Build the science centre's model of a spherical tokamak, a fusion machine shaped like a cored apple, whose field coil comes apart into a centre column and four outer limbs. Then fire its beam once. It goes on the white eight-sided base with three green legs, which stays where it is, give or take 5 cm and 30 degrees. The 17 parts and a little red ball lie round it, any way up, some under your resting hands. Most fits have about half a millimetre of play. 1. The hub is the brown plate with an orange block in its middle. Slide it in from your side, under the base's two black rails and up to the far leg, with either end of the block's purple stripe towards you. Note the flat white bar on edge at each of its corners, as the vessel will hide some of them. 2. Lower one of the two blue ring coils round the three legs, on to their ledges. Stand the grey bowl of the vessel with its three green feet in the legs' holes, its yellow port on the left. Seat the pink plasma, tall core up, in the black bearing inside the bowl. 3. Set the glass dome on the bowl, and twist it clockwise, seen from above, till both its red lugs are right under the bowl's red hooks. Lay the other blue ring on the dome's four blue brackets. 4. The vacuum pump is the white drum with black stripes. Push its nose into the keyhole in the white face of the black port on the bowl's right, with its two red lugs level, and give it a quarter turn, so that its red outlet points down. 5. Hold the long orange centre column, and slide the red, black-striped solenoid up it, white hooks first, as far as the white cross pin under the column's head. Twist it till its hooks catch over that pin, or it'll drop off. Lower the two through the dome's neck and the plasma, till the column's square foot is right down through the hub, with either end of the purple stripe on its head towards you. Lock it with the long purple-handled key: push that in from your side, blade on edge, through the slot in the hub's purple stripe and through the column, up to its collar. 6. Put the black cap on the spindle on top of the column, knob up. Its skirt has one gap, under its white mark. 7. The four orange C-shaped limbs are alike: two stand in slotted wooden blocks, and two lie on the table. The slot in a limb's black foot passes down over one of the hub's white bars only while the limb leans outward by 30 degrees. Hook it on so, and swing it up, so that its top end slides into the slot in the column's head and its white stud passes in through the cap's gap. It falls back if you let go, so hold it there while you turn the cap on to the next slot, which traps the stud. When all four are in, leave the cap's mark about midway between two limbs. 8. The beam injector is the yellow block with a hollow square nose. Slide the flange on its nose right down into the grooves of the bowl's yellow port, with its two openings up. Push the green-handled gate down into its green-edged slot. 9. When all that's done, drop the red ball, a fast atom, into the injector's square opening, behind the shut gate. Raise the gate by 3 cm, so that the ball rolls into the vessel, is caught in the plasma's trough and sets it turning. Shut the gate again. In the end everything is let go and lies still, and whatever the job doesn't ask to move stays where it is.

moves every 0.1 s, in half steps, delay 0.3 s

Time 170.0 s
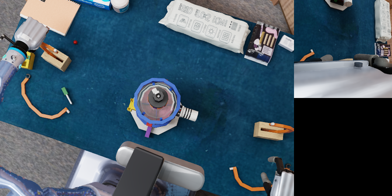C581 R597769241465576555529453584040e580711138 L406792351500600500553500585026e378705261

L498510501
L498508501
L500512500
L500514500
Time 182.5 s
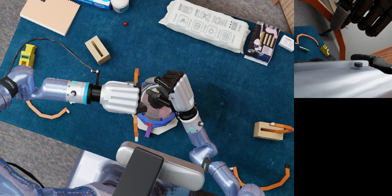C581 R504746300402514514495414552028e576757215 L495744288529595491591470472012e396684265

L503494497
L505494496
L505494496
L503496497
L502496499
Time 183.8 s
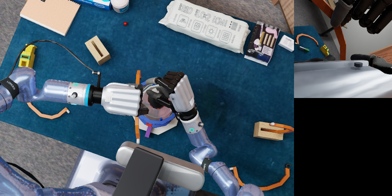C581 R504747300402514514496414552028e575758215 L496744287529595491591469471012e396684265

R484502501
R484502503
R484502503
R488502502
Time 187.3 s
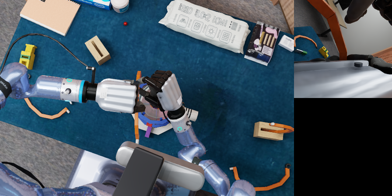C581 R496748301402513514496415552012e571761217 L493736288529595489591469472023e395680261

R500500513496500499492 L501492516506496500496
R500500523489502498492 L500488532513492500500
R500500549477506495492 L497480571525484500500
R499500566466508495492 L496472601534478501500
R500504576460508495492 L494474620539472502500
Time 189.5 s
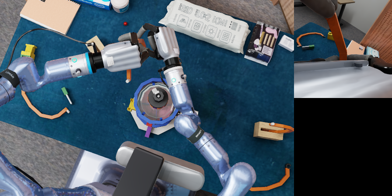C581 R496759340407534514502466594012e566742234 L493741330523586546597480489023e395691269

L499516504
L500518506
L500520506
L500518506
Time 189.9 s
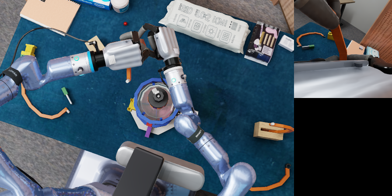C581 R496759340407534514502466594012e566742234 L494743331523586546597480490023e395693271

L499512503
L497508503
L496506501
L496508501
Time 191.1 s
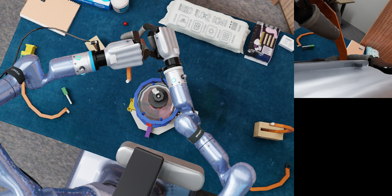C581 R496759340407534514502466594012e566742234 L494746332522586546598480490023e396695273

L500500500500500500477
L500500500500500500495
L500500500500500500495
L500498500500500500495
hold
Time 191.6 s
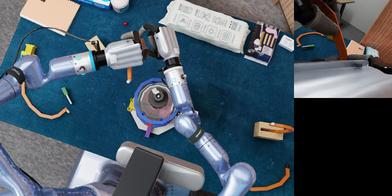C581 R496759340407534515502465594012e566742234 L494746332522586546598481490009e396695273

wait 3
R500500500500500500521
R500500500500500500521
R500500500500500500511
R500500500500500500505
hold
hold
R506498500
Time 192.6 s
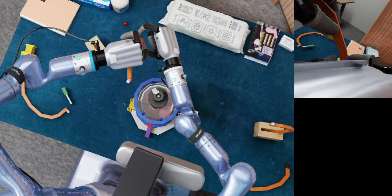C581 R496759340407534515502465594021e566742234 L494746333522586546598481490009e396695272

R514496497
R533490493
R545484489
R568490470500506494500 L496508506496498501495
R579500448501510489500 L492514513490496501495
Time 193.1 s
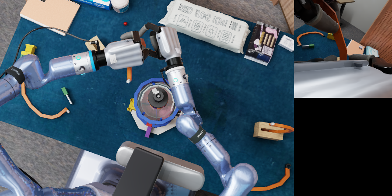C581 R498758340407534515502466594022e568741232 L494746333522586546598481490009e396695273

R589510438498514488500 L479532532479492505495
R589512434499514485500 L470546548470490506495
R589512432500514487500 L459556565465486510495
R589514432500516487500 L454562570461484511495
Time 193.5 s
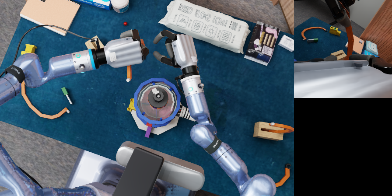C581 R512757332410539519504465594022e579736225 L493748334521589540598481493009e397695273

R589512432499516485500 L452562571463482508495
R586510431499514485500 L452566565463482508495
R589512432501514485500 L453568550462482507495
R588512430501514483500 L456568538463482504495
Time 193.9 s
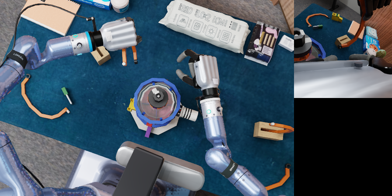C581 R533759316418550529511464593022e591730209 L485762346513599508598486510009e406700279

R588512430501516483500 L458572519462480500495
R586512431501516485500 L461574505464478500495
R584512431499514485500 L463576491463474498495
R584510429499514485500 L468580479463474496495
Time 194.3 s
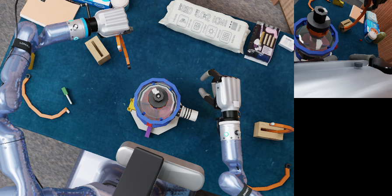C581 R549761303427558536515462591022e597725194 L479775352513597482597492525009e413710283

R581510426501514485500 L489570480472482497495
R579512420501514485500 L509558484483490499495
R573512416501512485500 L515532495494494500495
R567512412499512485500 L513516500
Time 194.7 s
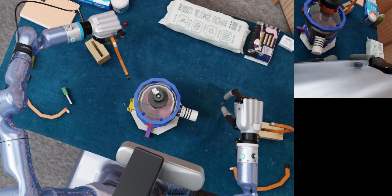C581 R567764289438565544521460589022e598720177 L473790349521589459591498542009e413719284

R559510406499512485500 L508506499
R552508404499512485500 L504502501
R549508403500510487500
R547508402500510487500
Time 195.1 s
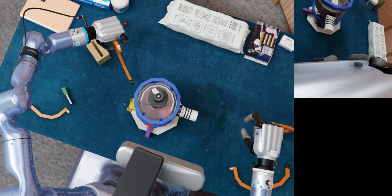C581 R582766271449570549525458587022e594715161 L475796348522587455589500545009e415722285

R543510409499510485500
R536506420501508489500
R526504445500504494500
R516504465501504496500
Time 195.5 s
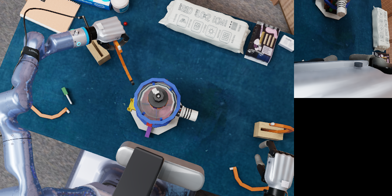C581 R592768251459575553528455585022e588709149 L476796347522587455589500545009e415723285

R506500485
R502500495
hold
hold
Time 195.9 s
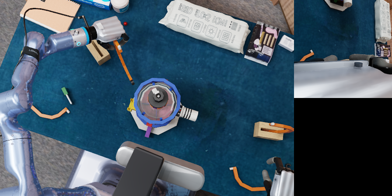C581 R597769241465576554529454584022e584707144 L476796348522587455589500545009e415723285

L506504498
L514508497
L532520493
L544528493499502498495
L547530490
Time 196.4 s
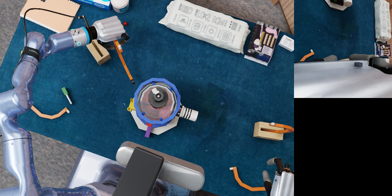C581 R597769241465576555529453584022e584707144 L476797348523587456589500546009e416723285

L544526493
L528514495
L520504483
L518496477
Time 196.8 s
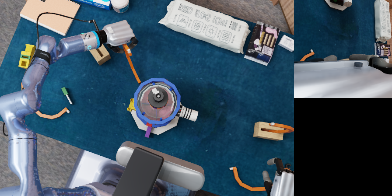C581 R597769241465576555529453584022e584707144 L485802346523586455589500545009e420727285

L519498475
L514498474
L510496480
L510494480
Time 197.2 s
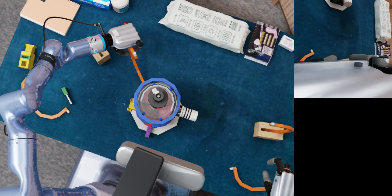C581 R597769241465576555529453584022e584707144 L489803344523587456589499545009e420725285

L507500483
L506498487
L504500486
L506500485
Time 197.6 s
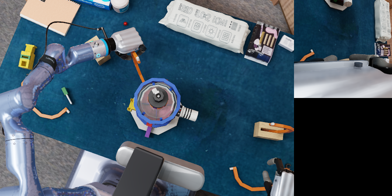C581 R597769241465576555529453584022e584707144 L491803340523587455589499545009e418722285

L503500490
L504498492
L502500493
L500500494
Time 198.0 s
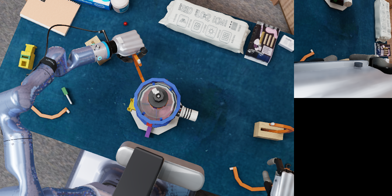C581 R597769241465576555529453584022e584707144 L492803337523586455589499545009e417721285

hold
hold
hold
hold
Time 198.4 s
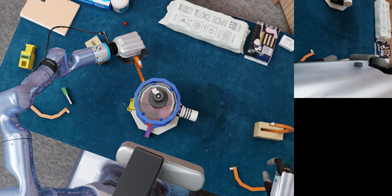C581 R597769241465576555529453584022e584707144 L493803336523586455589499545009e416720285

L500500500
L502502499
hold
L502504499
L498504501
L496504499
L498502501
L504502501
L507502502
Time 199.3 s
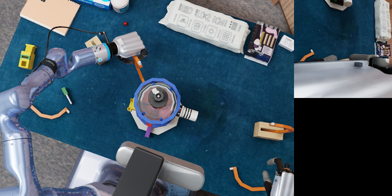C581 R597769241465576555529453584022e584707144 L492803336523586455589499545009e416720285

L507502502
L501504502
L496504499
L493504498
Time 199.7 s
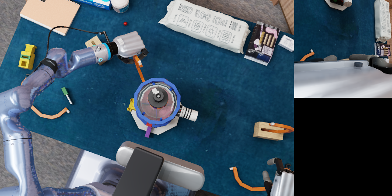C581 R597769241465576555529453584022e584707144 L493803337523586455589499545009e416721285

L492506496
L497504497
L502504499
L504506499
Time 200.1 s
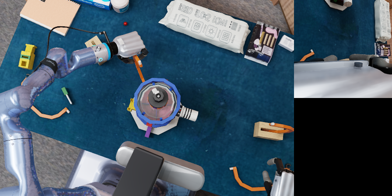C581 R597769241465576555529453584022e584707144 L493803337523586455589499545009e416721285

L501508497
L499506498
L499504498
hold
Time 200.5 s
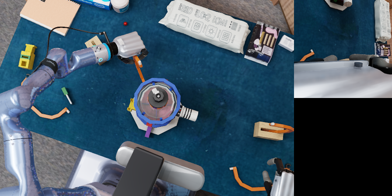C581 R597769241465576555529453584022e584707144 L493804337524586455589499545009e416722285

hold
hold
hold
L498504501
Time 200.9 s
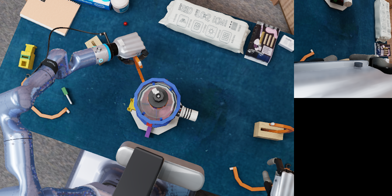C581 R597769241465576555529453584022e584707144 L493804336523586455589499545009e416722285

L498506501
L498510501500498500495
L498512501
L498516501
L500518500
L502502495506500504495
L504492488513500508495
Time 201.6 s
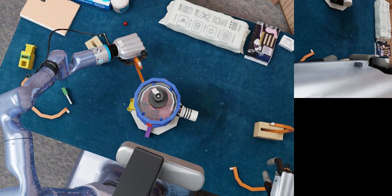C581 R597769241465576555529453584022e584707144 L493807336524586455589499546009e416723285

L506486479517500511495
L504484475517498513495
L506486475517498513495
L499492479510498509495
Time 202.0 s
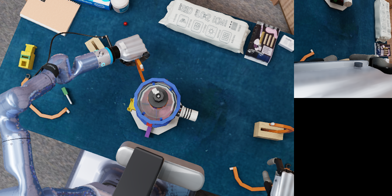C581 R597769241465576555529453584022e584707144 L494805335522590462589498545009e413724284

L504492469510502509495e452632447
L498494482509498508495
L495494485506494506495
L502490480511498509495
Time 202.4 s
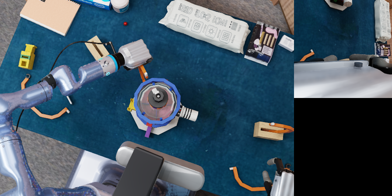C581 R597769241465576555529453584023e584707144 L497801331515596475590498544009e402732279

L504492482509500508495
L502496487506500504495
L502500493
L501502496
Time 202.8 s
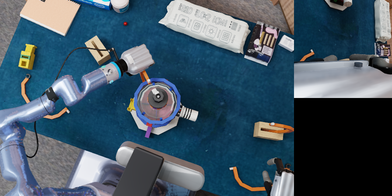C581 R597769241465576555529453584023e584707144 L497798328510598483589498545009e400750272

L501504496
L501504497
L501504497
L501504497
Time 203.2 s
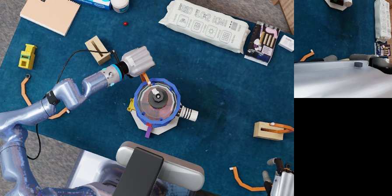C581 R597769241465576555529453584023e584707144 L497798327509599486589499545009e400752270

L501504497
L501502497
L499502498
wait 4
L501500496501498502495
L502500493503498503495
L504496488506498506495
L506494485509496508495
L507494483511498507495
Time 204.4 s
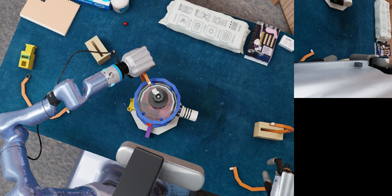C581 R597769241465576555529453584023e584707144 L498797327508599487589499546009e401754270

L506496485510498505495
L502498489506498504495
L502500489506500504495
L502500489506500504495
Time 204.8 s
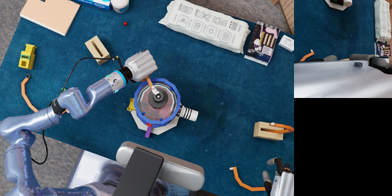C581 R597769241465576555529453584023e584707144 L499796324504600494588499547009e404759267

L502500489506500504495
L503500490
L501500491503500503495
L500502494
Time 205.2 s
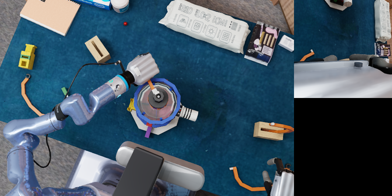C581 R597769241465576555529453584023e584707144 L500795323502600499588499548009e406762266

L501502496
L499504498
L499504498
L499504498
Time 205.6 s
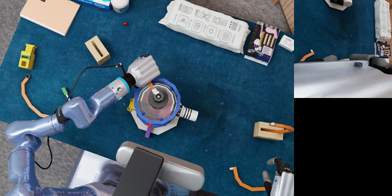C581 R597769241465576555529453584023e584707144 L500794322500600501588499548009e407763265

L499504498
L499504498
L499502498
L499502498
L499504498
L499504498
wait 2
R503492508499500504522
R508486516499502509522
R519466536499504522511
R528450552498506532500
R537436566498506537500
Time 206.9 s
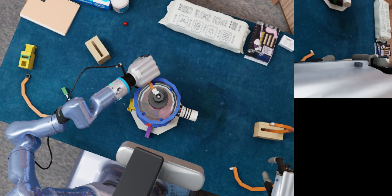C581 R598768242464575555531454583036e584705145 L500794322500600502588499548009e407763265

R540432573497508541500
R545428576497510541500
R545428576496508544500
R545430576495508542500
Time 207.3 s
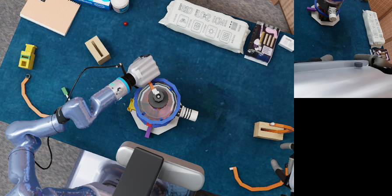C581 R604757253447564556545465582040e585694154 L500794322500600502588499548009e407763265

R545430576495508540500
R540434573495508540500
R525464542495504516500
R517474532495500510500
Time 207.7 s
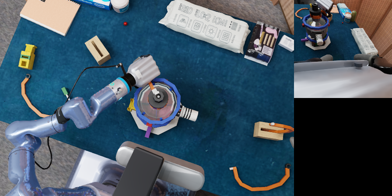C581 R613741269432542560560485578040e583684164 L500794322500600502588499548009e407763265

R519472532498504520500
R486480539487504506500
R448490545482508508500
R412506534481506500500
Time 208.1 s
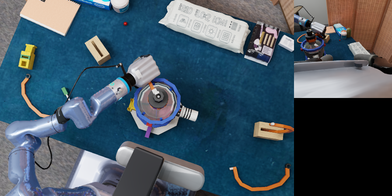C581 R618731279427527563565499576040e584683169 L500794322500600502588499548009e407763265

R400528515480506490500
R394534506482508489500
R403530508480504477500
R396530510480504484500
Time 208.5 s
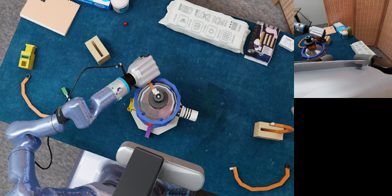C581 R602732287429532563569514571040e581679174 L500794322500600502588499548009e407763265

R391530510480504486500
R395532508480506486500
R393532509480506486500
R391534510478504486500
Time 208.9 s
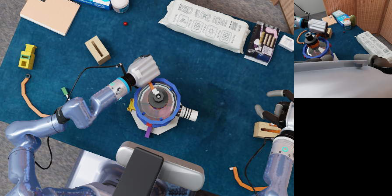C581 R584738289435548560572514568040e583681179 L500794322500600502588499548009e407763265

R393534507478504486500
R395532508481506487500
R393532509480506486500
R393532507478506486500
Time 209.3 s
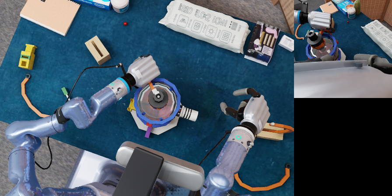C581 R561745291442561554576516563040e579684204 L500794322500600502588499548009e407763265

R393532507478504486500
R394532506480504486500
R393532509481506487500
R403534508483504489500
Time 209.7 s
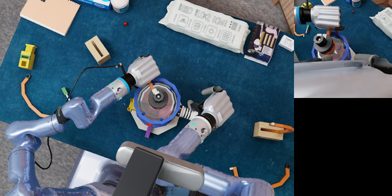C581 R539752293451574546580518557040e559687229 L500794322500600502588499548009e407763265

R416536507486504490500
R453536505492502494500
R481532506e466510501
R496528506e481504500
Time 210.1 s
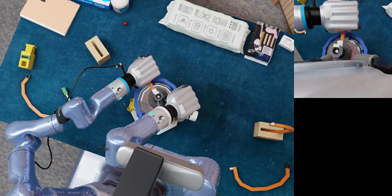C581 R518759295458583537584519552040e534692239 L500794322500600502588499548009e407763265

R491524503
R494516502
R497510503
R499504503
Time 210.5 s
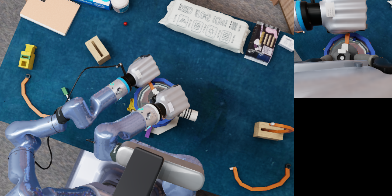C581 R513765296460584536584519551040e525696240 L500794322500600502588499548009e407763265

hold
hold
hold
hold
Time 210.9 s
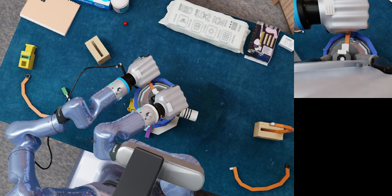C581 R513767296460584535584519551040e524697240 L500794322500600502588499548009e407763265

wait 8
R500500500500502500460
R500500500500502500460
R502500499499500498472
R502500499499500498472
R502500499500500500472
hold
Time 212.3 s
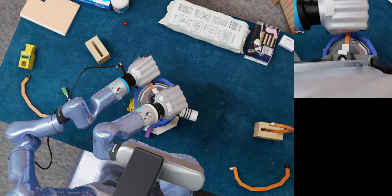C581 R512767297460584536584519550033e524697240 L500794322500600502588499548009e407763265

R502500499500496500490
R502500499500490500490
R500500500500486500490
R501500502500472500490
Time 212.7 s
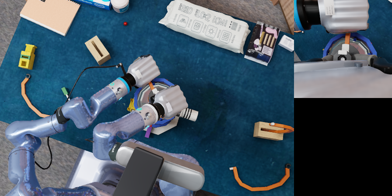C581 R512767297460585535584518551033e525697240 L500794322500600502588499548009e407763265

R501500502501458502490
R501500502501450502490
R500500500500446500490
R500500500500446500490
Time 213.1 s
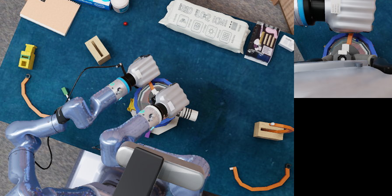C581 R513767297455585529575518564033e531694239 L500794322500600502588499548009e407763265

R500500500501446502490
R500500500499446503490
R500500500499446503490
R500500500501446502490 L499502498
